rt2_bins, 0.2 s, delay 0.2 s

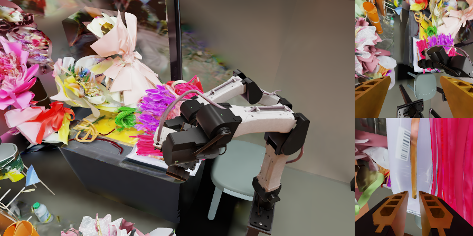R 343 173 47, 8 17 -98, 17 -97 -15, 18. L 288 352 320, 56 -35 -75, 1 -90 43, 94. Camera 99 824 931, 27 -68 -68, -93 -36 -1

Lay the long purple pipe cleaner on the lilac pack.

0 128 128 128 128 128 128 207 128 128 128 128 128 128 0
